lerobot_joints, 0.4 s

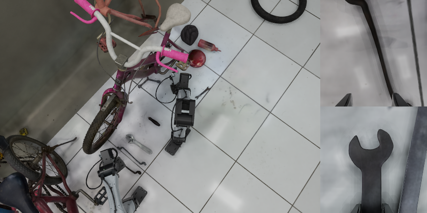R joints -60 100 43 -3 -16 -25, 226 -527 14, 48 -28 -83, -51 -86 0, 16. L joints -34 78 58 -66 -1 -18, 196 103 118, 7 -3 -100, -27 -96 1, 30. Camera 6 -77 1420, 15 -18 -97, -81 -59 -1
{"right_j1.pos": -59.9, "right_j2.pos": 99.8, "right_j3.pos": 43.4, "right_j4.pos": -3.0, "right_j5.pos": -15.8, "right_j6.pos": -25.0, "right_grip.pos": 16, "left_j1.pos": -33.6, "left_j2.pos": 78.2, "left_j3.pos": 58.0, "left_j4.pos": -65.7, "left_j5.pos": -0.8, "left_j6.pos": -18.1, "left_grip.pos": 31}

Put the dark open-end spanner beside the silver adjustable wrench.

{"right_j1.pos": -61.0, "right_j2.pos": 92.8, "right_j3.pos": 44.1, "right_j4.pos": -12.0, "right_j5.pos": -16.3, "right_j6.pos": -26.2, "right_grip.pos": 0, "left_j1.pos": -33.6, "left_j2.pos": 78.2, "left_j3.pos": 58.0, "left_j4.pos": -65.7, "left_j5.pos": -0.8, "left_j6.pos": -18.1, "left_grip.pos": 31}
